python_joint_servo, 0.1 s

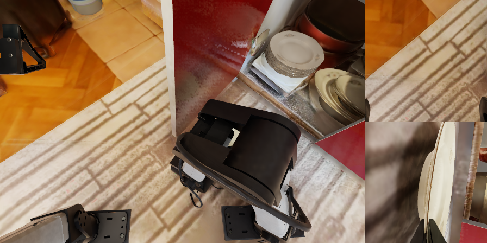R joints 54 123 32 -23 62 28, 214 -190 33, 61 -67 -42, 27 -33 91, 4. L joints 13 77 99 -84 6 11, 275 278 385, 48 0 -88, 2 -100 1, 98. Camera 50 -5 619, 42 -3 -91, -3 -100 2
right.servo_j([0.940, 2.143, 0.554, -0.396, 1.090, 0.485])
right.gripper.move(0.004)
left.servo_j([0.234, 1.344, 1.720, -1.463, 0.109, 0.191])
left.gripper.move(0.098)

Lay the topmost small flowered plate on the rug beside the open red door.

right.servo_j([0.952, 2.163, 0.521, -0.388, 1.099, 0.487])
right.gripper.move(0.000)
